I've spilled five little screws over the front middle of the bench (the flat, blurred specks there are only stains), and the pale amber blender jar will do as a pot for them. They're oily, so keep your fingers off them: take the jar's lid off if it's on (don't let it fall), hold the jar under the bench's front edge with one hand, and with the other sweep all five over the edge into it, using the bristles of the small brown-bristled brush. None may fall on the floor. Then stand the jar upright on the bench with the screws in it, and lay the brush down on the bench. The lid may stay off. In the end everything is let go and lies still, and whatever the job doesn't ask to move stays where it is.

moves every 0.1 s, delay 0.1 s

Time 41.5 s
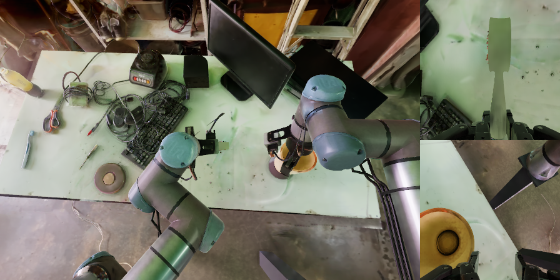C572 R554675277502594467443474422050 L474686300497596527505527404022

R512507500513488497500 L500515502490492499490
R512507500512488497500 L500515502490493499490
R512506500512489497500 L500514502491493500490
R511506500511489497500 L500514502491493500490
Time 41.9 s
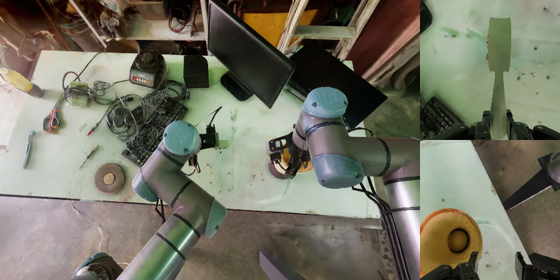C572 R558677277507597477450484415050 L474690300497598519511519402022

R510505500510490497500 L500512502492494500490
R509505500509491498500 L500511501493494500490
R508505500508492498500 L500510501493495500490
R507504500508492498500 L500510501494495499490
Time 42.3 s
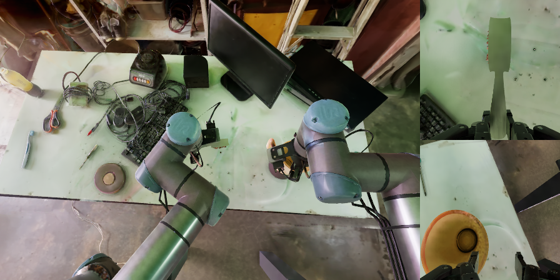C572 R560678277511598486457492410050 L474693301496599513516513402022

R507504501507493498500 L500509501494496499490
R507504501507494498500 L500508501495496499490
R506503500506494499500 L500507501496496500490
R506503500505495499500 L500506500496497500490
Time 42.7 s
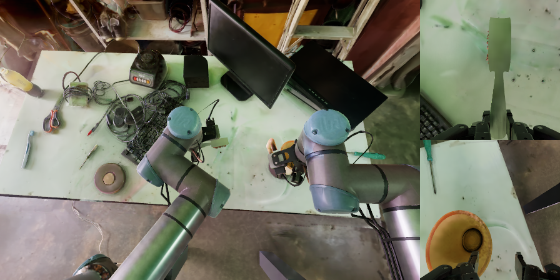C572 R561679277513599493462498407050 L475695301496600508519508402022

R505503500504496499500 L500506500497497500490
R505502500504496499500 L500505500497497500490
R505502500504497499500 L499505500497498500490
R505502500504497499500 L499505500497498500490
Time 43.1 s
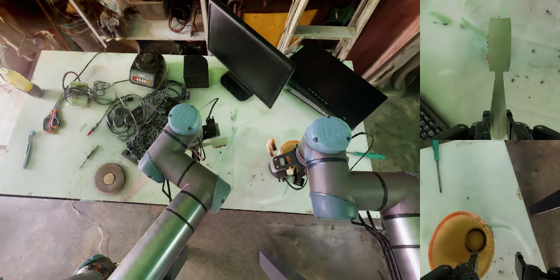C572 R562680277514599497466502406050 L475696302496600505522506403022

R504502500504497499500 L499505500497498500490
R504502500503497499500 L500504500497498500490
R504502500503497499500 L500504500497498500490
R504502500503496499500 L500504500497498500490
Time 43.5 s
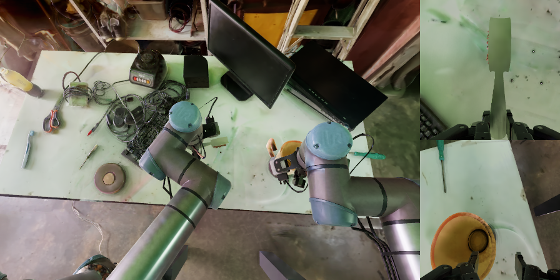C572 R563680277515599500468505405050 L475697302496600503523504403022

R504502500503496499500 L500504500497497500490
R504502500504496499500 L500505500497497500490
R504502500504497499500 L500505500497497500490
R504502501503497499500 L499504500497498500490
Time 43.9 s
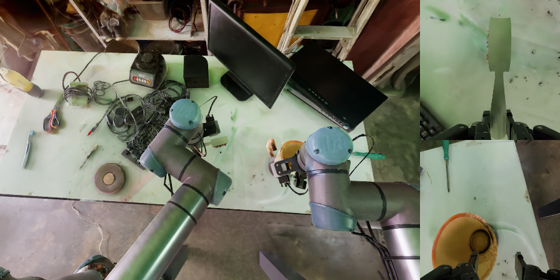C572 R564680277516599503471508405050 L475698302496600501525502403022

R503502500 L499503500
R502501500 L499502500
R502501500
hold
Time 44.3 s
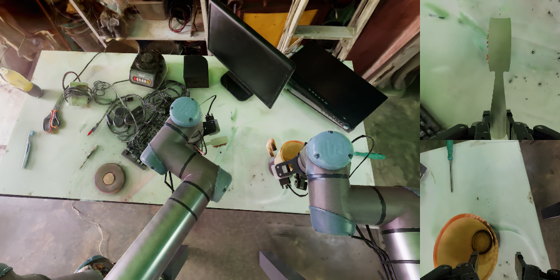C572 R564681277516599505473510404050 L475698302497600499526500403022

hold
hold
hold
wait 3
R500506500500500501486 L501505501
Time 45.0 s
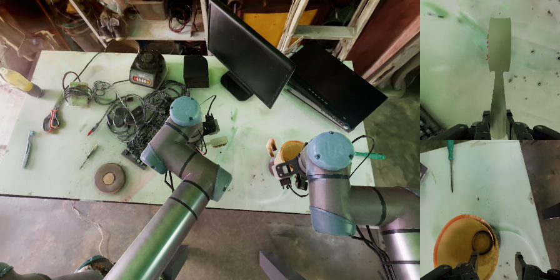C572 R565681277516598505473510404050 L475699302496600498526499403022

R501511501500500501486 L501510502
R501517501500500501486 L501515504
R502521501 L501519504
R502524501500500500494 L501521505
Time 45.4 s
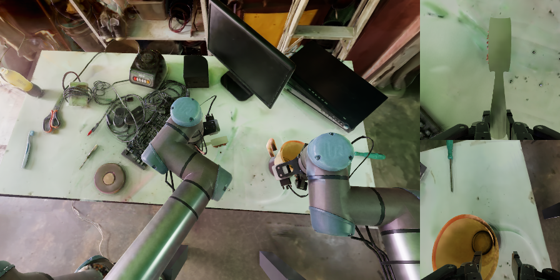C572 R565683277516599506473510404036 L475701303497600499526500403022

R502525501 L501522505
R502525501 L501522505
R503525501 L500523505
R503524501 L500523505
